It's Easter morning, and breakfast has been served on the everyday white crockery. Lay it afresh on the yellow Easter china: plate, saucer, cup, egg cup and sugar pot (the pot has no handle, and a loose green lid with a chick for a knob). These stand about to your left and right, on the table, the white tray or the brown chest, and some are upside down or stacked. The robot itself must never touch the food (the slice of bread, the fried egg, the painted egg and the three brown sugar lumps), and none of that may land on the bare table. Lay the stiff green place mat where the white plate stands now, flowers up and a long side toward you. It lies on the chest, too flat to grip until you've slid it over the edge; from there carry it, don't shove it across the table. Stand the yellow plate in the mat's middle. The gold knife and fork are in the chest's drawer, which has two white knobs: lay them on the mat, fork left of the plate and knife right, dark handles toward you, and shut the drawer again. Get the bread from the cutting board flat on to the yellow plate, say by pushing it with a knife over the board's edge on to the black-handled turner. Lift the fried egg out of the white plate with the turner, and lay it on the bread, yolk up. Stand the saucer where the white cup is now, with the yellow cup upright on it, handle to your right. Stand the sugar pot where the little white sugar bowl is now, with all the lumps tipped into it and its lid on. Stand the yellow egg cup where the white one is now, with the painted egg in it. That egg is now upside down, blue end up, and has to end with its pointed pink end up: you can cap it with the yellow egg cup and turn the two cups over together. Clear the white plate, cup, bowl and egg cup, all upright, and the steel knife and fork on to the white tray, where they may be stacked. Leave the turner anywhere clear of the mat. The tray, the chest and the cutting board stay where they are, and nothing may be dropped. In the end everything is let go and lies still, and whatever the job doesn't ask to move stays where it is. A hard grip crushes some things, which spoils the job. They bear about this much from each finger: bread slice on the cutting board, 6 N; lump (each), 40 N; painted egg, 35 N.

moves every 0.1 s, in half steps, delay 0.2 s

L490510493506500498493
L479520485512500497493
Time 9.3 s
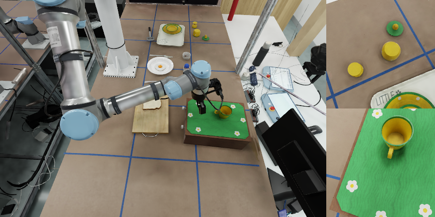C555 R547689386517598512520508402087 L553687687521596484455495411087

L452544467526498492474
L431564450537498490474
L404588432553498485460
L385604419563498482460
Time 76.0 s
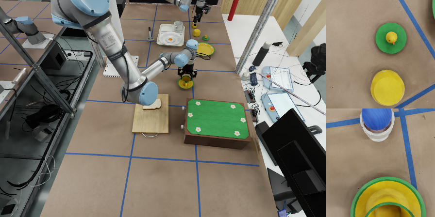C555 R542738485500600501598500479074 L582726662500600500445500417087

R500468502 L515606489
R500438502 L510592493
R502410500 L508580496
R502408498 L504556498
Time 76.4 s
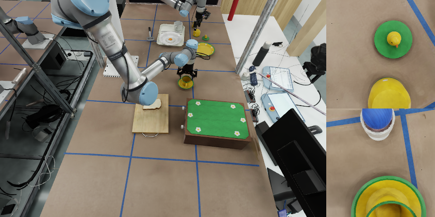C555 R542736485500600500598500480087 L584739660500600500445500417087

R502414500 L504534498
R502436500 L502518498498502498460
R502456502 L502508498498502498460
R502472504 L502504498500502498460
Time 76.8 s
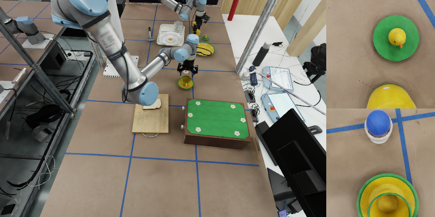C555 R542727484500600500598500479087 L585745660500600500445500417087

R502482504
R504488504 L500502500500500500460
R504492504 L500502502500500500460
R502494502 L498502502500500502460
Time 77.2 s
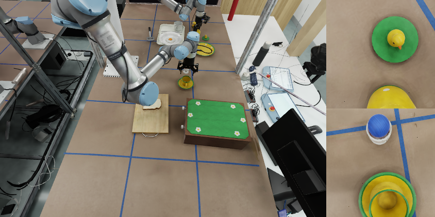C555 R542724484500600500598500479087 L585746660501600499444500417072

R502498502
hold
hold
hold
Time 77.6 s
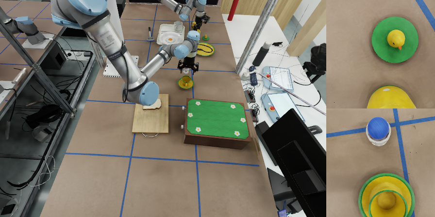C555 R542723485500600501598500480087 L585746660501600499444500417072

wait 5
R498484502502504504500 L498482502
R496466502506506506500 L498464502
R491426517523520515500 L493422486496500496490
R488388531539534524500 L490382473492502492490
R481368549560552534500 L472370428479506481490
R474360564575566544500 L455368384468510470490
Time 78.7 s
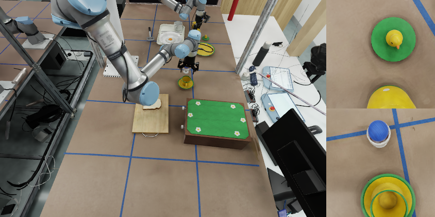C555 R542718486497600506597505475087 L584741659501600499444499417072

R468366574585574551500 L441378347456512461490
R468378576585574553500 L431386322449516455490
R469406556569558544500 L441416355460512464490
R469420550565554542500 L439418349458514464490
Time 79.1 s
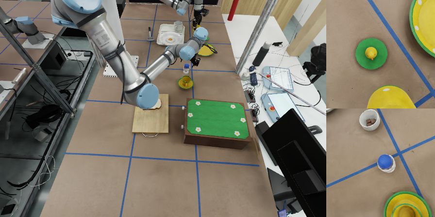C555 R539702496487591540583532455087 L579726645513598485440496420072

R472440536550542535500 L455442392468510474490
R472442542554546537500 L448436375464512470490
R476454534546538531500 L462452406473508478490
R473442550558548537500 L453442383466510472490
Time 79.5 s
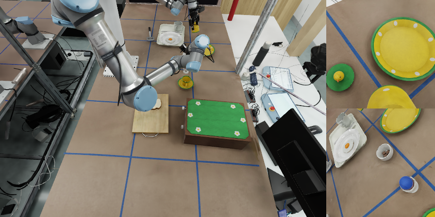C555 R536693502485575565566556450087 L573717628525591468435492424072

R470434562569558542500 L443432359460512466490
R466424574581568549500 L434420334451514459490
R465414582591576555500 L427410314447516455490
R465412580591574555500 L422402304443518451490
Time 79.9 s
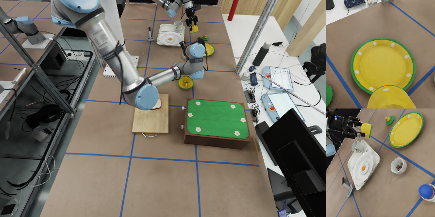C555 R534687508493555583546576454087 L567710613535582454430490429072

R466416572589572555500 L418398301441518451490
R471430556573558544500 L418396299441518449490
R478444541558546535500 L416396299441518449490
R485464525537530524500 L416394297441518449490
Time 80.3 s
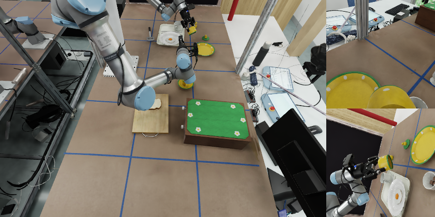C555 R530677519513522597515596477087 L558699590545561435423489437072

R491478513523518515500 L416396299441518449490
R494488506512508507500 L416398301441518451490
R496494502506504504500 L416400301441518451490
L419404311443516453490
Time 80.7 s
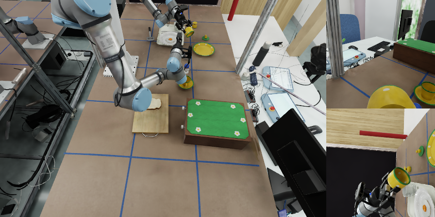C555 R529673522523508597504599490087 L548687565549532419416492446072

L423410322447516455490
L437426356458512462490
L451440387466510470490
L467460426479506481490
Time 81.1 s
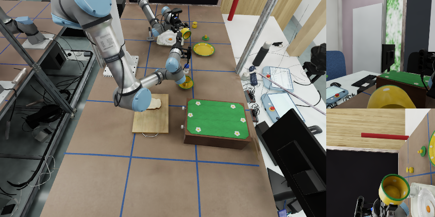C555 R528672522524507597503600492087 L538676542546503411411497454072

L481476455487504489490
L491486477494502494490
L495494488
L500496494
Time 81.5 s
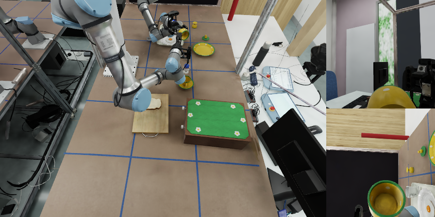C555 R528672522524507597503600492087 L534672533544492410410500456072

L500498496
hold
hold
hold
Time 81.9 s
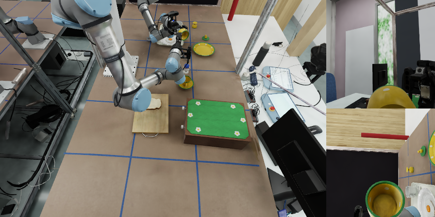C555 R528672522524507597503600492087 L534671533543491410410500456072

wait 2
R509498511
R517498523
R527498544
R534496562
R534498568
R530498570
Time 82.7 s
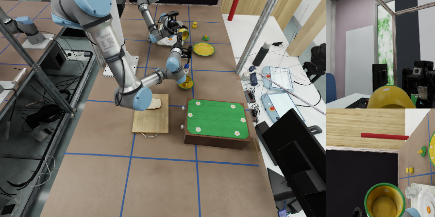C555 R530672525524507597503600492087 L534671533543491410410501456072

R524500565
R518502559
R511502543
R506502530
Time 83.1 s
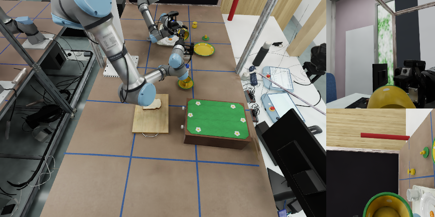C555 R534672533524507597503600492087 L534671533544491410410501456072

R501500518500500500460
R499500510500500500460
R498500504500500500460
hold
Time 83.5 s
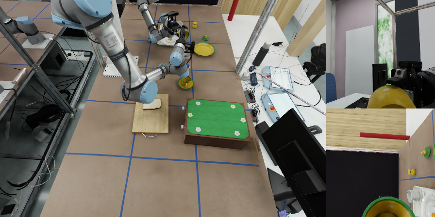C555 R535672536524507597503600491087 L534671533544491410410500456072

R498500498500500500460
R498500498500500500460
R498500498500500500460
R498500498500500500460 L500498500498500500515
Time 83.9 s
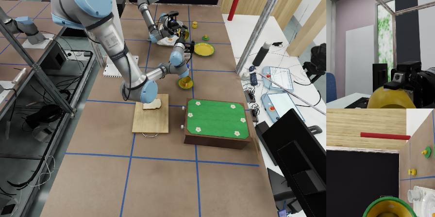C555 R535672536524507597504600492072 L534671533544491410410500456072

L500498500498500500515
L500498500498500500515
L500498500498500500515
L493500514500500500513
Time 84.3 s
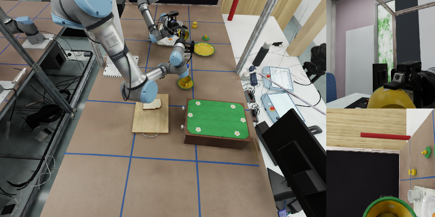C555 R535672537524507597504600492072 L534671533544491410410500456074

L486504529
L466510568
L450514601
R502502496 L450548627510492507500
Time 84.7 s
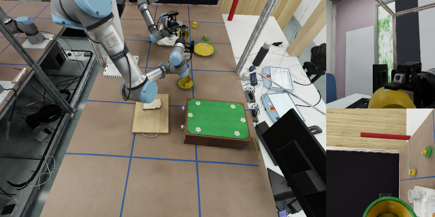C555 R535672537524507597504600492072 L533671535544491410410500456087

L456582643519484517500
R501508490490500495490 L482628631534472528500
R501516482479500489490 L505664614544464539500
R498534464455500477490 L524688599553456545500
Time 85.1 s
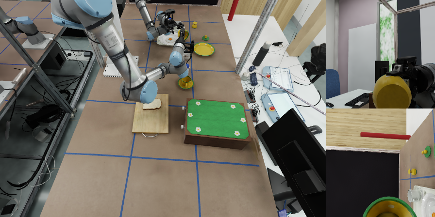C555 R534673536524507597504600491072 L528678550547497412412499453087

R497548448434500468490 L535704588557454549500
R494564432413498457490 L541712584559452551500
R493572420401498452490 L543714582559450551500
R493578410393498448490 L541704578557452549500
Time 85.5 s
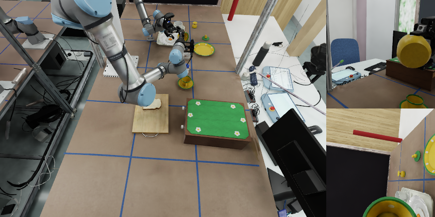C555 R534677532526524593514595472072 L531701561560525424423495437087

R490582406389498447490 L538692574553454547500
R490582402386498445490 L530654560544464537500
R488584401384498445490 L523622549534472530500
R488580403387498447490 L516578531523482519500
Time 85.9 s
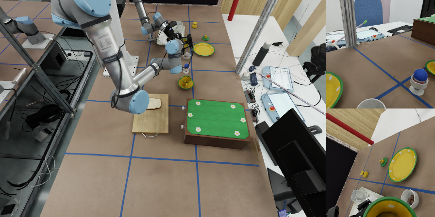C555 R534686522535556575532568434072 L536725570565554446437497422087

R488576405389498449490 L511548521515488511500
R489562421407498457490 L507526512508494506500
R490550434424498467490 L504514508504496504500
R493532456449498477490 L502508504
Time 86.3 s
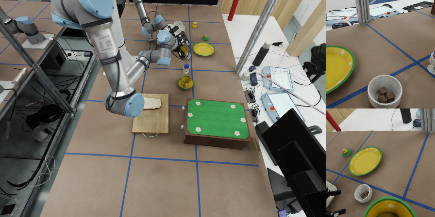C555 R533696510550574544542524412072 L538734574564563456443500418087

R494518474469498486490 L500504504
R497510486484498493490
R498504494492498496490
hold
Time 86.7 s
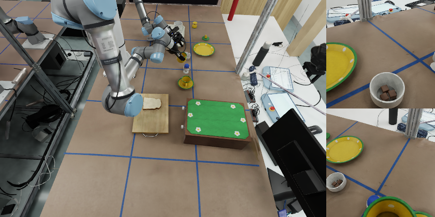C555 R533700505557577529544501410072 L538735574564564457444500417087

hold
hold
hold
hold
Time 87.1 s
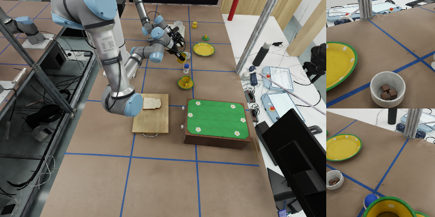C555 R532700505557577528545499410072 L538735574564564457444500417087

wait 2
L515508489
L529516480
L552532467
L569544456
L573550454
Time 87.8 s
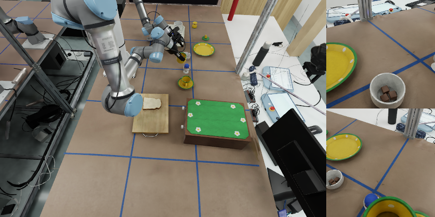C555 R532700505557577528545499411072 L540736573564564457444500417087

L571552454
L560548460
L550544467
L535532478
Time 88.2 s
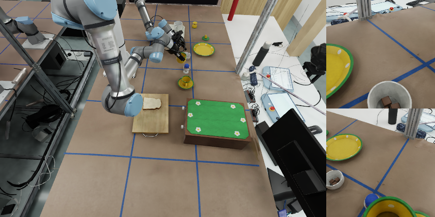C555 R532700505557577528545500411072 L549741567564564457444500417087

L523522487
L514512493500500500460
L508508496500500500460
L504504498500500500460
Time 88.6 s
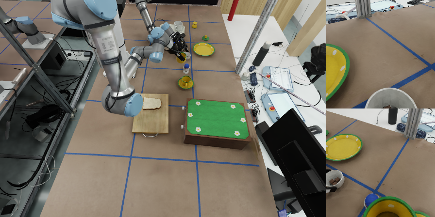C555 R532700505557577528545500411072 L553745565564564457444500417087

hold
L500502500502500500460
L500502500502500500460
L500502502502500500460
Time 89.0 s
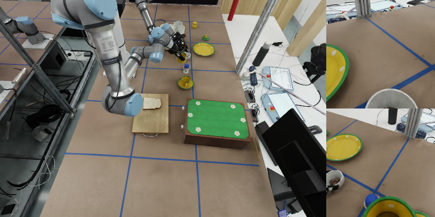C555 R532700505557577528545500411072 L553745564564564457444500417072

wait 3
L498484502
L498466502
L499432510502502500490
L501400518504504500490
R505506516 L505390546512510499490
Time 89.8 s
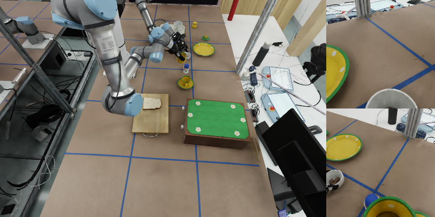C555 R532700505557577528545500411072 L553743564564564457444500417072

R508510534 L510388574520514501490
R520520573 L514400601528520500490
R529528610 L517410623534522500490
R541538648 L518420637538526502490
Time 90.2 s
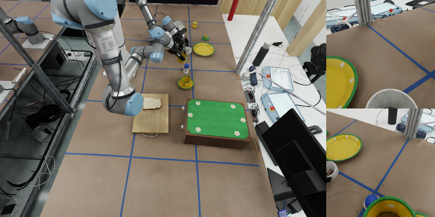C555 R533701507557577528545499410072 L554731570562567458441505420072

R549544677 L519426645540528502490
R554548695 L519428647540528502490
R557550707 L519430649540528502490
R557554711 L519432647540528500490
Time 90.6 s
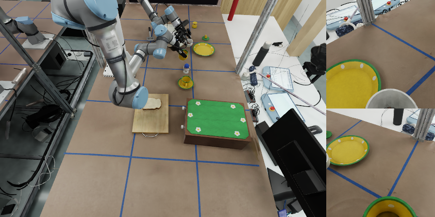C555 R539706525557577528545499410072 L557721587557573463432517429072

R557558713 L519434647540528500490
R554578703 L516442625534524500490
R550598691 L512452605530520500490
R537628648 L508466572520514501490
